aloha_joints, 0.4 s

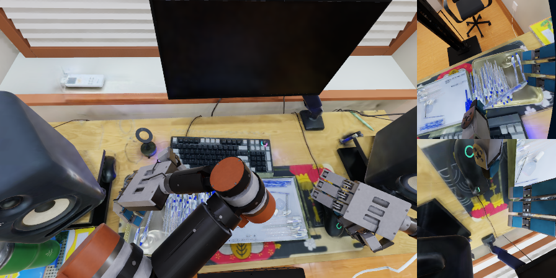R joints 114 -83 42 100 37 -26 136, 422 -169 85, 41 -22 -88, -83 -50 -26, 42, tips -99 -61 139, -103 -117 138, -77 -133 135, -50 -149 131. L joints -143 -103 -45 63 -156 132 -83, 438 321 143, -35 -48 -81, -33 87 -37, 115, tips -103 43 145, -146 188 137, -108 191 140, -76 202 138. Camera 303 252 722, 49 -6 -87, -4 -100 5
[-2.489, -1.789, -0.781, 1.104, -2.729, 2.305, -1.448, 0.79, -0.103, 0.043, 0.145, -0.146, 0.188, 0.137, -0.108, 0.191, 0.140, -0.076, 0.202, 0.138, 1.995, -1.444, 0.732, 1.746, 0.641, -0.449, 2.371, 0.29, -0.099, -0.061, 0.139, -0.103, -0.117, 0.138, -0.077, -0.133, 0.135, -0.050, -0.149, 0.131]

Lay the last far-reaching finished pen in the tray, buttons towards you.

[-2.719, -1.829, -1.133, 0.516, -2.784, 2.333, -1.815, 0.78, -0.102, 0.043, 0.146, -0.146, 0.188, 0.137, -0.108, 0.191, 0.140, -0.076, 0.202, 0.138, 1.995, -1.444, 0.732, 1.746, 0.641, -0.449, 2.371, 0.30, -0.099, -0.061, 0.139, -0.103, -0.116, 0.138, -0.076, -0.132, 0.134, -0.050, -0.148, 0.131]
